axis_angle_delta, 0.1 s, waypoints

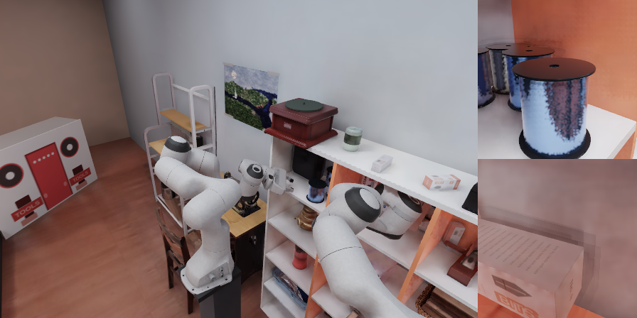R 785 -158 112, 73 -54 -41, 48 -2 88, 49. L 524 390 72, 63 -70 -33, -74 -67 0, 77. Camera -411 -365 842, 54 70 -47, 79 -61 0

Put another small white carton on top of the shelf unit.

right position: 1.1 0.3 -3.6; rotation: -0.35 0.94 0.05 2.6; gripper: 5.0
left position: 0.1 0.0 0.0; rotation: -0.21 -0.96 0.18 0.5; gripper: 7.8
